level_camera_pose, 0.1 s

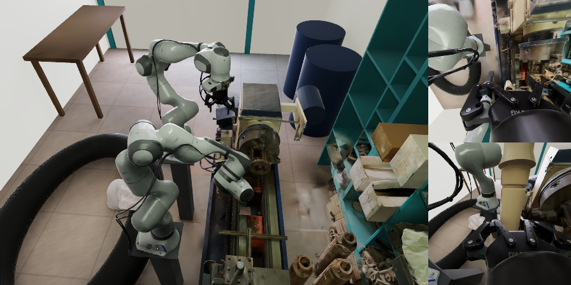R 29 1127 916, -32 45 84, 95 9 31, 50. L 28 896 1085, 0 100 0, 98 0 -20, 88. Camera 1706, 0 72 70, 100 0 0
R507782479468545584595509531050 L507724521500600500598500480088

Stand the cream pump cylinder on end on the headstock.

R506779489466532588594506533010 L506725518500600500596500474088
